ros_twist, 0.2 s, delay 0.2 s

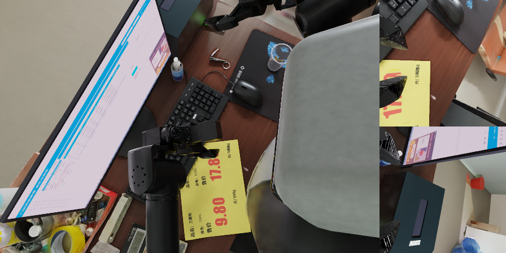R 380 -331 252, 79 22 -57, 26 -96 0, 92. L 184 -50 61, -51 -36 -78, -57 82 0, 47. Camera 201 90 889, 9 -17 -98, -88 -48 0

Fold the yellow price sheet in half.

right_twist: {linear: {x: 0.000, y: 0.000, z: 0.000}, angular: {x: 0.00, y: 0.00, z: 0.00}}
right_gripper: {position: 0.092}
left_twist: {linear: {x: -0.014, y: -0.020, z: -0.047}, angular: {x: 0.00, y: 0.00, z: 0.00}}
left_gripper: {position: 0.046}
